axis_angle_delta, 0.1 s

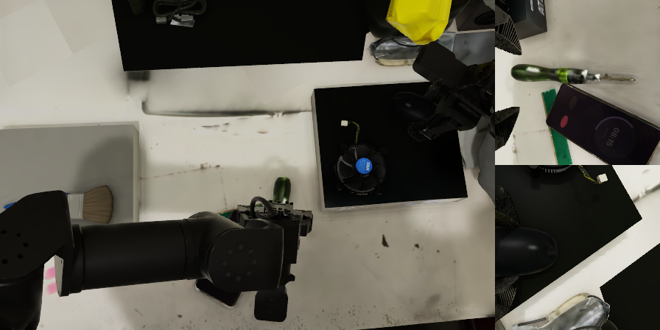R 447 -336 68, 20 22 -95, 75 -66 0, 61. L 316 -28 92, 27 -8 -96, 28 96 0, 66. Camera 214 40 1117, 19 -4 -98, -20 -98 0

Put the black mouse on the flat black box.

right position: 0.0 0.0 0.0; gripper: 1.9
left position: -0.3 -0.8 -0.1; rotation: 0.00 0.01 -1.00 2.0; gripper: 6.5
